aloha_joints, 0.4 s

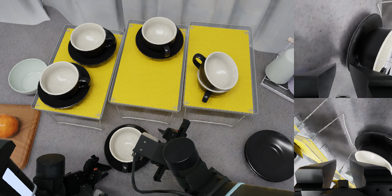R joints 38 105 30 38 10 -38, 331 -34 136, 71 35 -62, -70 45 -55, 26. L joints -4 120 17 49 35 120, 258 123 34, 37 -63 -68, 51 -47 72, 24. Camera 149 -9 752, 43 1 -90, -2 -100 -2
[-0.074, 2.096, 0.305, 0.859, 0.615, 2.093, 0.27, 0.663, 1.828, 0.527, 0.659, 0.175, -0.662, 0.29]

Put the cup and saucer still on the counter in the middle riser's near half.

[-0.074, 2.096, 0.305, 0.858, 0.615, 2.093, 0.27, 0.697, 1.964, 0.353, 0.958, -0.042, -1.184, 0.28]
